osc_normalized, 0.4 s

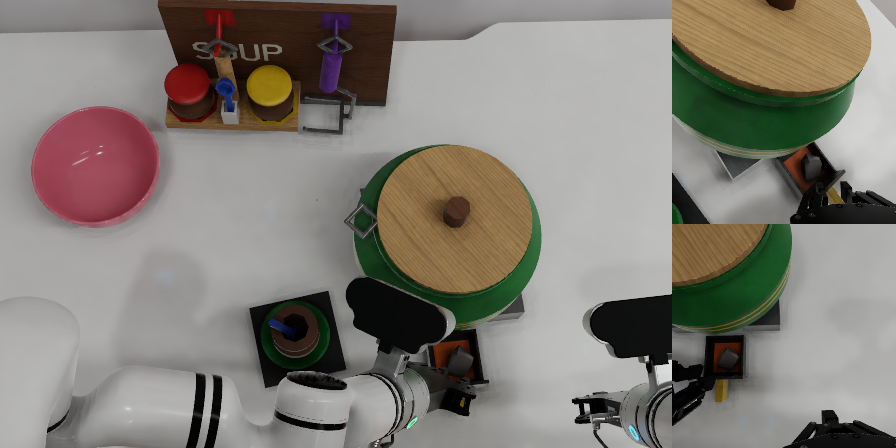R 205 -268 101, 21 2 -98, 8 -100 0, 0. L 236 -119 62, 21 -45 -87, -50 -81 30, 21. Camera 99 11 1040, 31 -1 -95, -4 -100 0

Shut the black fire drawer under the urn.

[0.000, 0.000, 0.000, 0.000, 0.000, 0.000, 1.00, -0.206, -0.030, -0.067, -0.093, 0.158, 0.056, 1.00]
